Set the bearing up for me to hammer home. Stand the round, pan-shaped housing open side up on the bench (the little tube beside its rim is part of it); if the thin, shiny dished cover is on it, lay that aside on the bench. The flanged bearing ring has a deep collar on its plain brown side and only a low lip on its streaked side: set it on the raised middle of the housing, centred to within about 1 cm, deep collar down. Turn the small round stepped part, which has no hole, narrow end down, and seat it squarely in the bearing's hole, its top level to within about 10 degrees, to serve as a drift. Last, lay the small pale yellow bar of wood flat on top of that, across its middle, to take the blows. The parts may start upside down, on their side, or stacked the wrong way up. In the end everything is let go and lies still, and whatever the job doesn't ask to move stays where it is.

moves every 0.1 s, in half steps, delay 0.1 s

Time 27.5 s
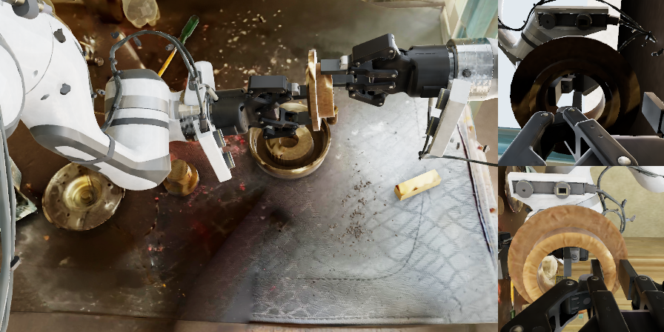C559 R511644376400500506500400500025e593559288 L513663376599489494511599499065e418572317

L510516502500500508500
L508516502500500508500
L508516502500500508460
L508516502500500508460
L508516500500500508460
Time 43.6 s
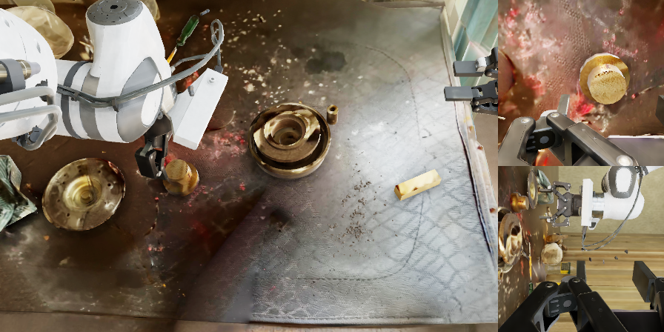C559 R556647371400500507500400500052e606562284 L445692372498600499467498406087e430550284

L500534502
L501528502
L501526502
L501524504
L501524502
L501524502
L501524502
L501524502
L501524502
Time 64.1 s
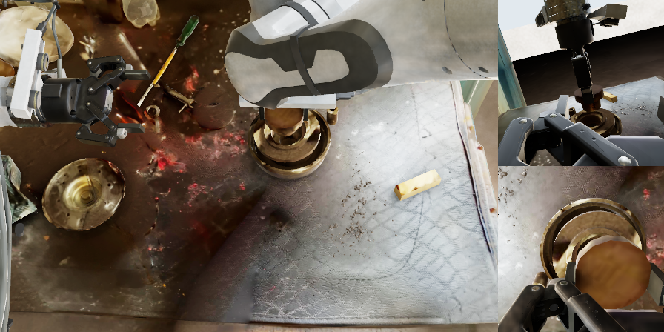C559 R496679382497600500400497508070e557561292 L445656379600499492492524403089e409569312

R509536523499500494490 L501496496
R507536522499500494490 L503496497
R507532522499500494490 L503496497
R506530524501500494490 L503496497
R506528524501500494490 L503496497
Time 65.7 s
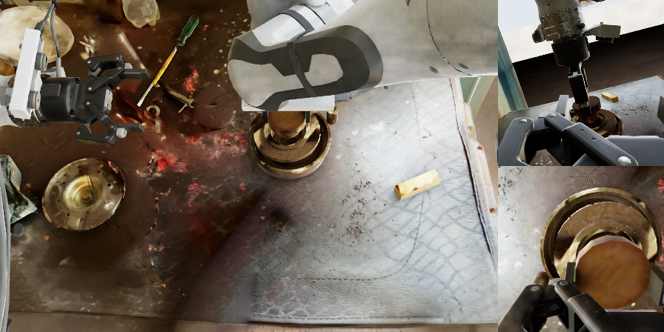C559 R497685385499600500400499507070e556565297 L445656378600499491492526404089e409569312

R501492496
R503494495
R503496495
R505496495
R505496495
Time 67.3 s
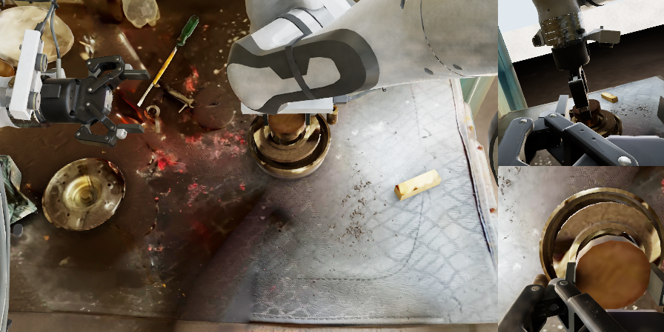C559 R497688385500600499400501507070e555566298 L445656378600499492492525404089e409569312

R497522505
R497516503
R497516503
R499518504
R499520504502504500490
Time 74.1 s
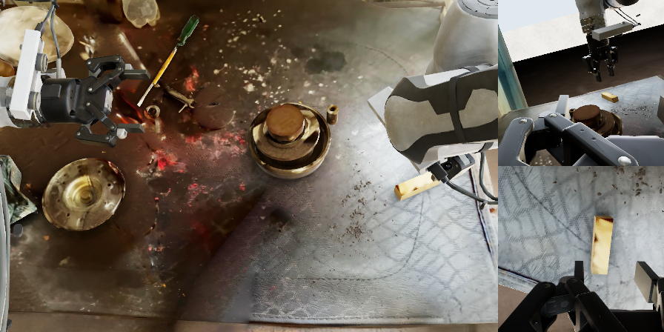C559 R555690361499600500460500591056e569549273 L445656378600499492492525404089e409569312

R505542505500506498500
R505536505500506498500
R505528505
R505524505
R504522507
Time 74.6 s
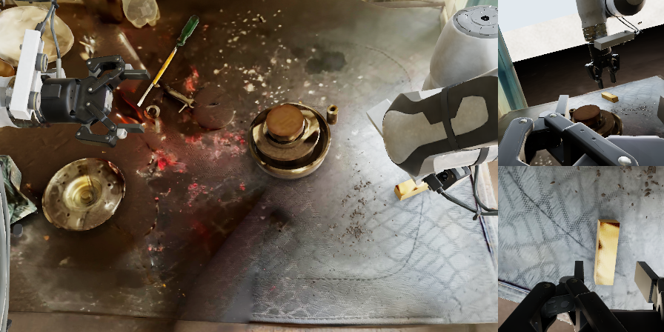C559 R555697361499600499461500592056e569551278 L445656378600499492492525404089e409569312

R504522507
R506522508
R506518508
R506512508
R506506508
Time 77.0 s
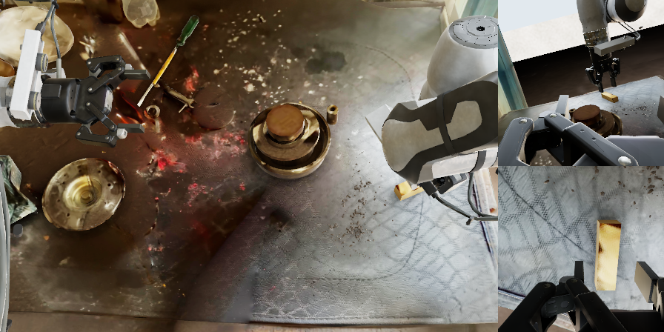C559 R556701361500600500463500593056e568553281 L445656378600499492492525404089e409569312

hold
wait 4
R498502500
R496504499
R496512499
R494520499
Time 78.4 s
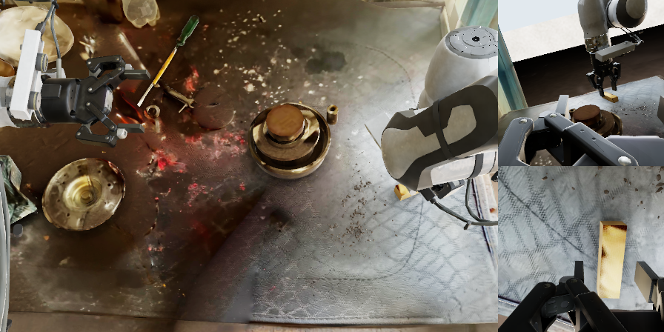C559 R556706361500600499463501593056e568555285 L445656378600499492492525404089e409569312

R493516502
R495510503
R495504503
R496502501502500500460
R496500501502500500460
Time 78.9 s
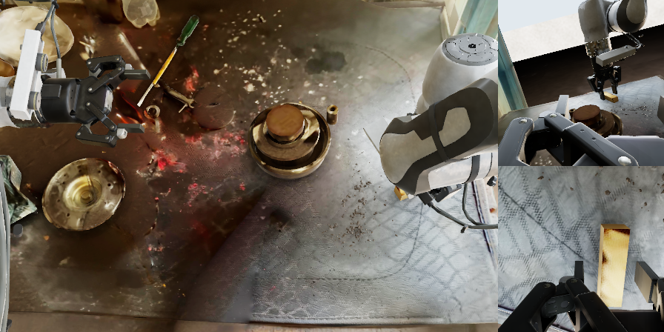C559 R556709361500600499463501593055e568556288 L445656378600499492492525404089e409569312

R496500501502500500460
R496500499502500500460
R496500499502500500466
R496500499502500500475
R496500499500500500477
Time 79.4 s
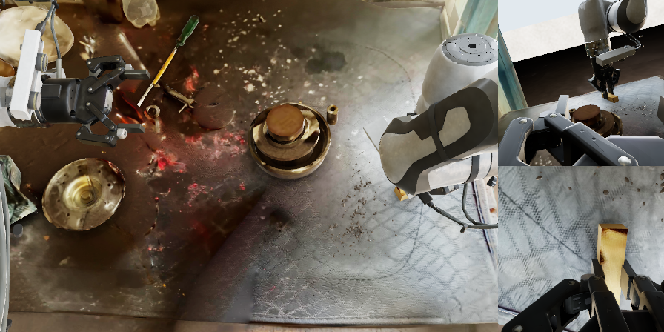C559 R556709362500600500463500593023e568556287 L445656378600499492492525404089e409569312

R496500499500500500477
R497500497500500500477
R497500497
R497500497
R497500497
R497500497
R497490497
R497478497
R497444497
R497412497
R498378493
R497356489
R470356495
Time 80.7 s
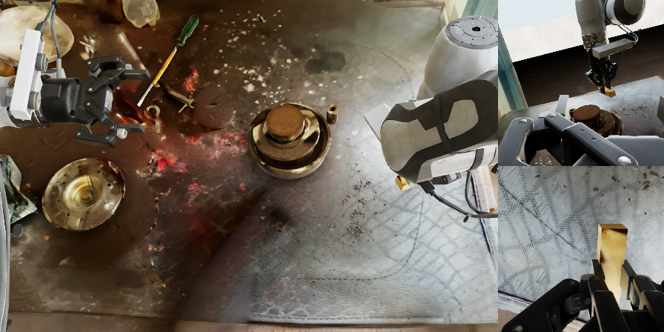C559 R556700363501600501463500593023e568553282 L445656378600499492492525404089e409569312

R446364503
R421398510
R408430514
R403456519
R431478512495502503490
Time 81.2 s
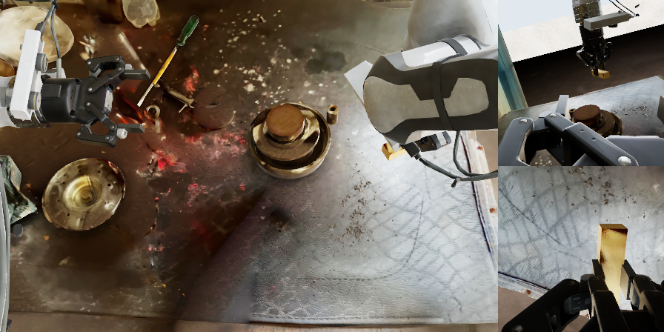C559 R544679367501600503462498593023e568549271 L445656378600499492492525404089e409569312

R432486518493502502490
R429490522493502502490
R415490528493500502490
R426492523494500501490
R422492524494500501490
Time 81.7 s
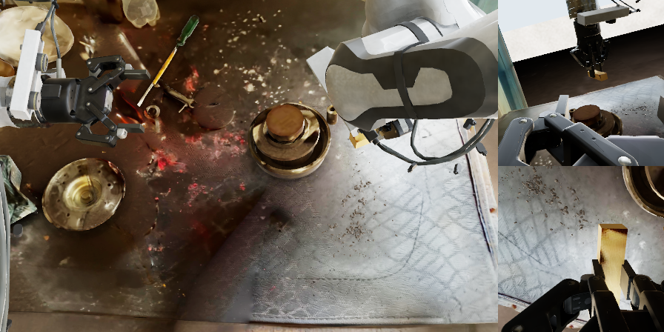C559 R531677372500600503463497593023e565550274 L445656378600499492492525404089e409569312

R422492526494500501490
R414488532494500499490
R432490525494500499490
R427492527494500499490
R425492529494500499490
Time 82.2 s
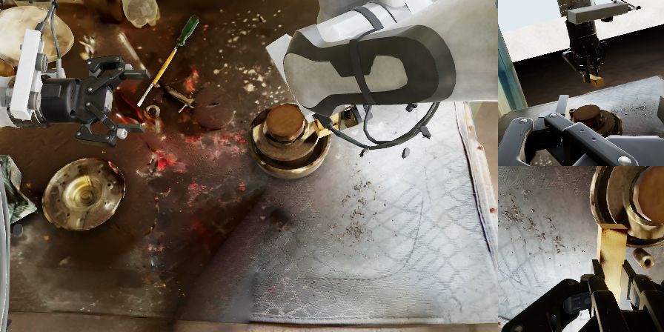C559 R519675377499600503463497593023e561553280 L445656378600499492492525404089e409569312

R421492530494500499490
R414494532494500499490
R416498531494498499490
R427500527495498497490
R441510523495498497490
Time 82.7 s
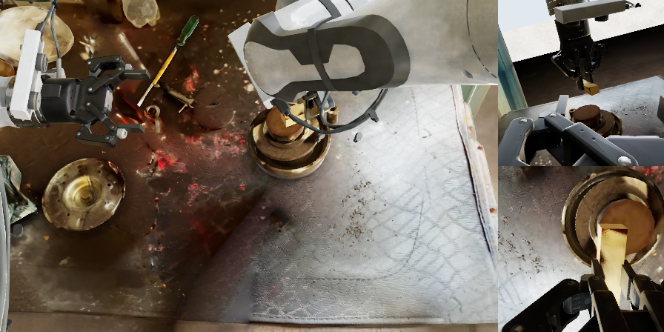C559 R505674383499600503463497593023e557557286 L445656378600499492492525404089e409569312

R453516517495500497490
R462518511494500499490
R474514506494500499490
R483512502494498499490
R490512498
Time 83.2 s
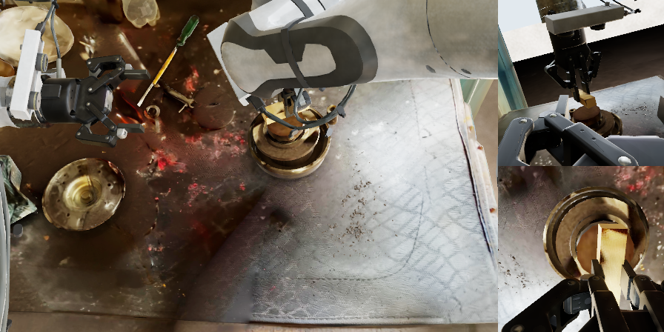C559 R498678386499600502463498593023e554561292 L445656378600499492492525404089e409569312

R493514496
R493514494
R493512494
R493510496
R493508496
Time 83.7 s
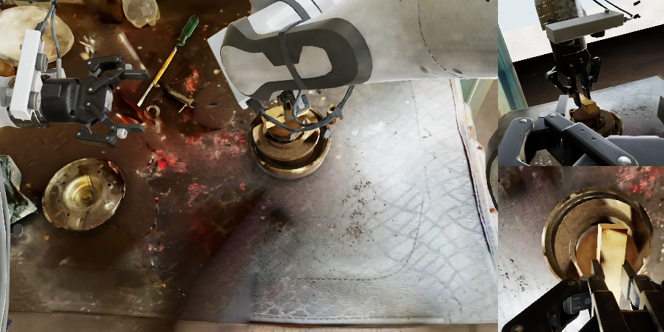C559 R498681386499600500463499593023e553563293 L445656378600499492492525404089e409569312

R492504498
R492502498
R492500500
R492500500
R492498500
R492498500
R492498500
R492498500
R492498500
R492500498
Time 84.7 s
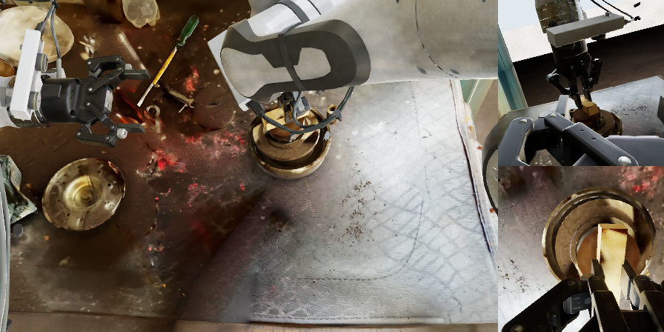C559 R497681386500600500463500593023e553563294 L445656378600499492492525404089e409569312

R494500499
hold
hold
hold
hold
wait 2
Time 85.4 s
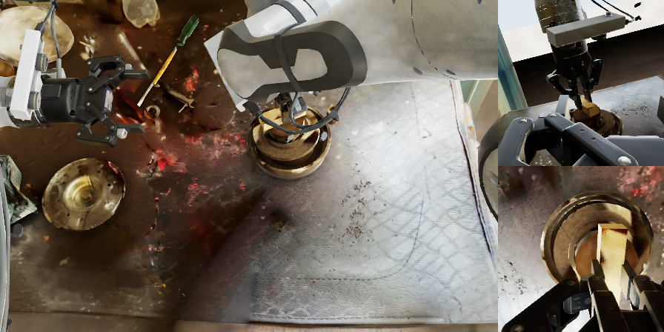C559 R496681386499600500463500593023e552563294 L445656378600499492492525404089e409569312

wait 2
R502500499
hold
R504502501
R504504501
R502508500
R502510500
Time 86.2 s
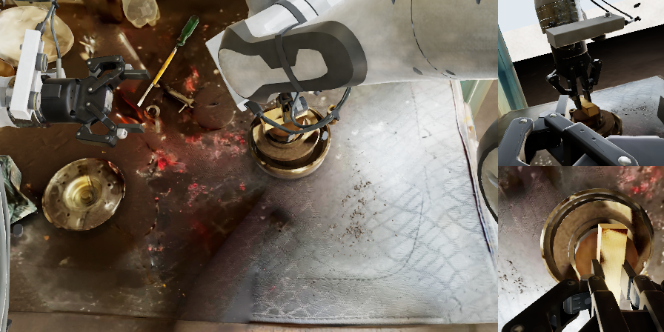C559 R497682386500600500463500593023e552563294 L445656378600499492492525404089e409569312

R500510500
R500510500
R500510502
R500508502
R499506504
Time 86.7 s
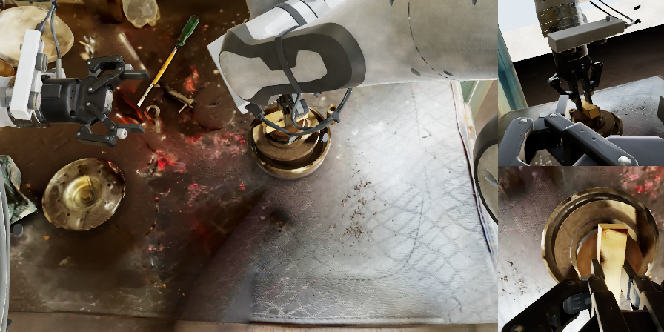C559 R497684386500600499463501593023e552564295 L445656378600499492492525404089e409569312

R497506503
R497506503502500500522
R497506503502500500522
R497506503502500500522
R497504503502500500515
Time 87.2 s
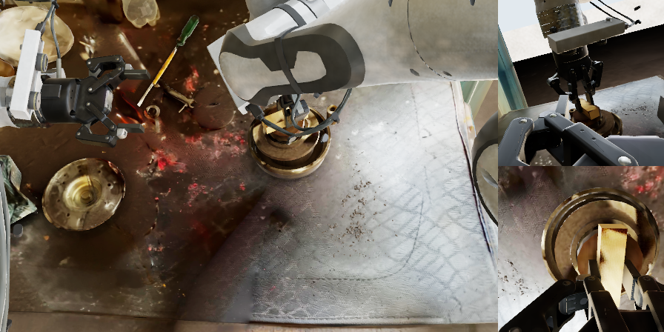C559 R497684386500600499463501593038e552564295 L445656378600499492492525404089e409569312

R499504504502500500506
R499502504
R499502504
R499502504
R499502504
R499502504
R499502504
hold
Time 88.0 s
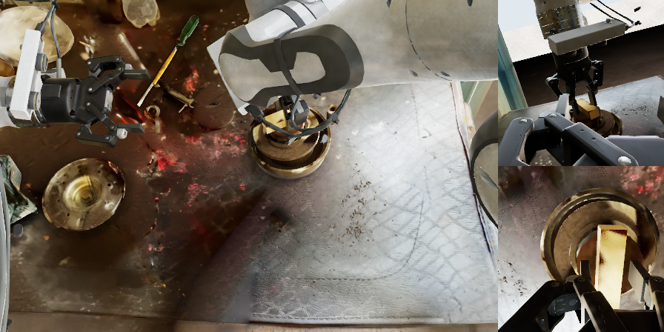C559 R497684386500600500463501593045e552564295 L445656378600499492492525404089e409569312

R500494502
R500488500
R500466500
R502448499
R525422483
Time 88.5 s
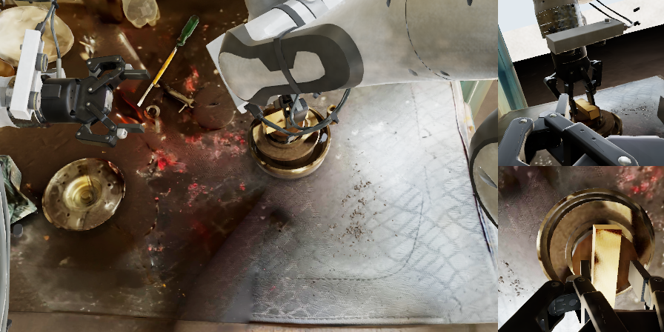C559 R496683388500600501463499593045e552563294 L445656378600499492492525404089e409569312

R550404465
R576408449
R592422434
R601440424494498501500
R577462430491498502500
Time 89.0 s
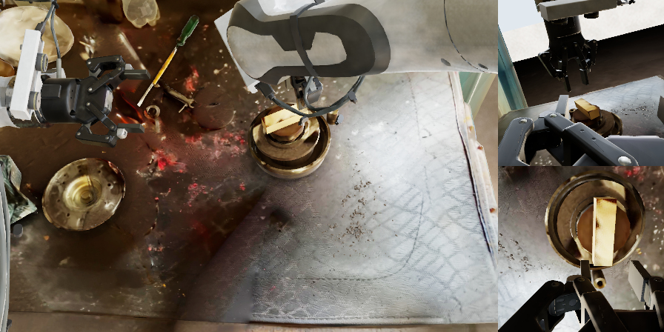C559 R506669386502600504464497593045e556558287 L445656378600499492492525404089e409569312

R576466426491496504500
R576468426491496504500
R583466422493496504500
R571468431493498504500
R566468432493498504500
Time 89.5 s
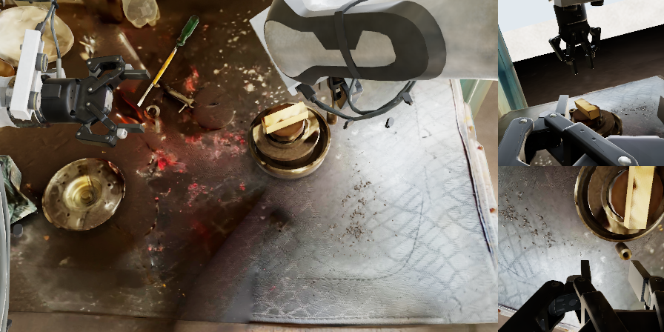C559 R518665380502600503464498593045e561553279 L445656378600499492492525404089e409569312

R557470436493498504500
R552474439493496504500
R547476442492496506500
R540480446492496506500
R535482451493498504500
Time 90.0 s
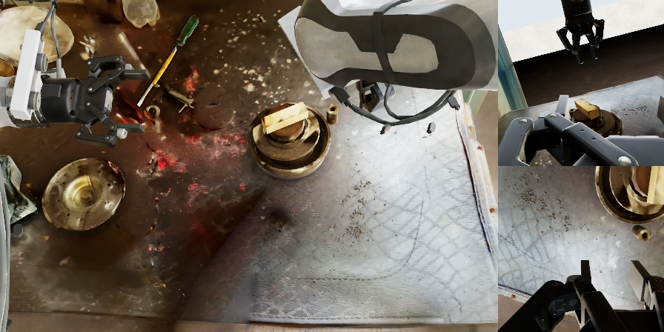C559 R527661375502600503464498593045e565549270 L445656378600499492492525404089e409569312

R530484454493498504500
R521486458493498504500
R520484460493496504500
R522482460493496504500
R522484462493498504500
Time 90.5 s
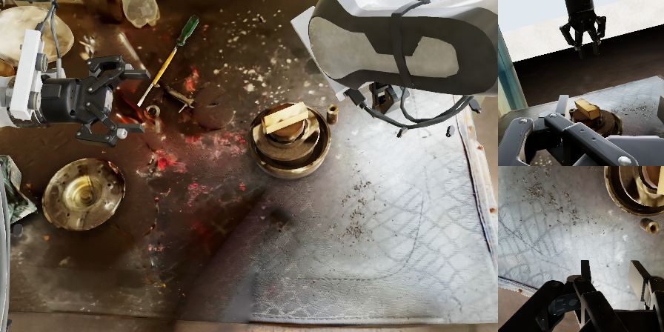C559 R531660373502600503464498593045e566548267 L445656378600499492492525404089e409569312

R519484464494498507500
R515488465494498507500
R511490466492496506500
R508492467493496504500
R506494468493498504500
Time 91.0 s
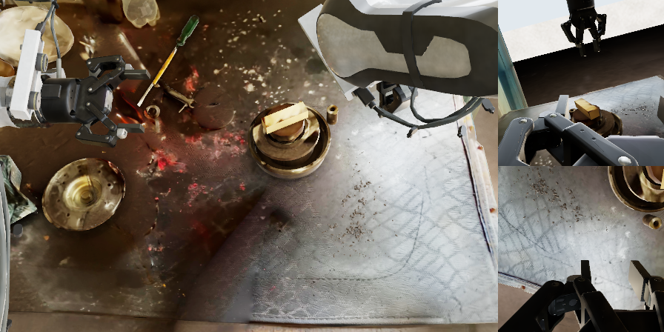C559 R533659372502600503464498593045e567547265 L445656378600499492492525404089e409569312

R505494470493498504500
R505494470493498504500
R505494470493498504500
R505494470493498504500
R505494470493498504500
R504492474495498505500
R502492482
R501494488
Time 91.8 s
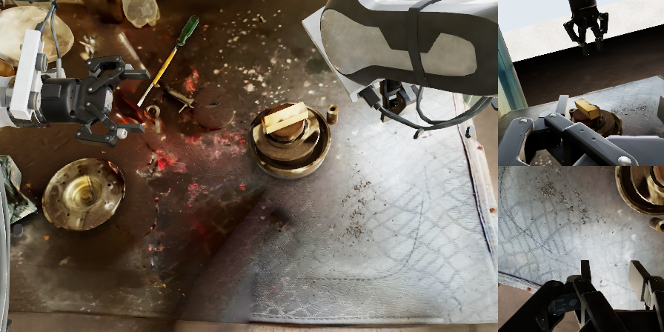C559 R533658369501600500464500593045e567547264 L445656378600499492492525404089e409569312

R498498493
R497502495
R497502497
hold
hold
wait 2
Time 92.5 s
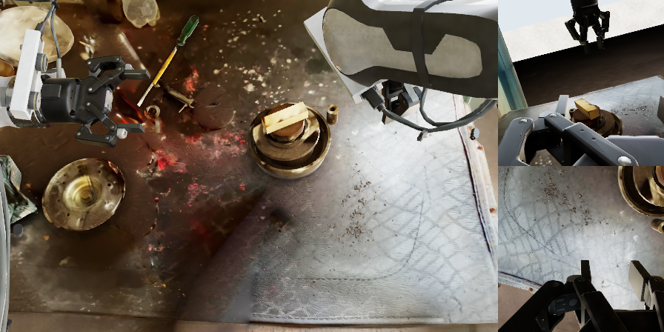C559 R533658368500600500463500593045e567547263 L445656378600499492492525404089e409569312

hold
hold
hold
hold
hold
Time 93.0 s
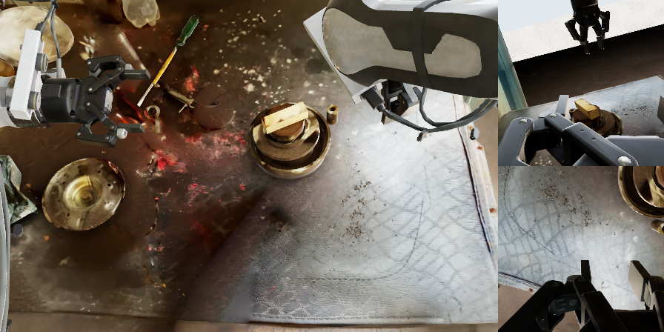C559 R533658368500600500463500593045e567547263 L445656378600499492492525404089e409569312

hold
hold
hold
hold
hold
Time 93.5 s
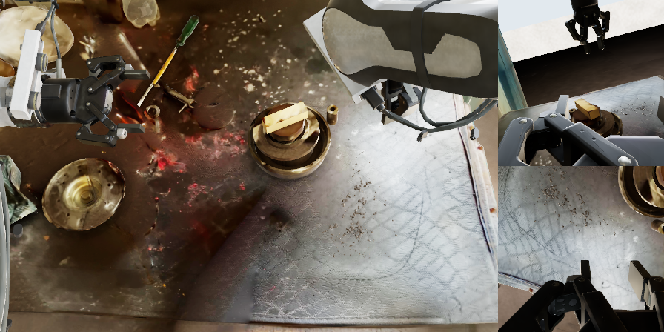C559 R533658368500600500463500593045e567547263 L445656378600499492492525404089e409569312

hold
hold
hold
hold
hold
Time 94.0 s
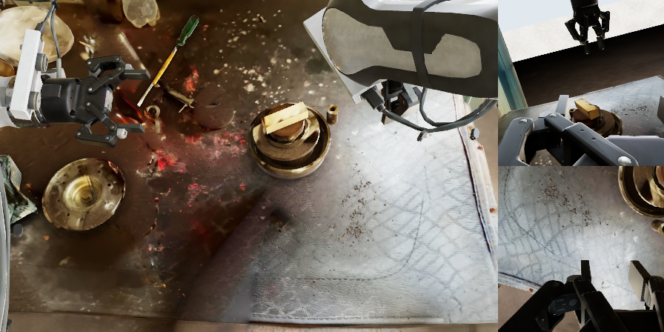C559 R533658368500600500463500593045e567547263 L445656378600499492492525404089e409569312

done
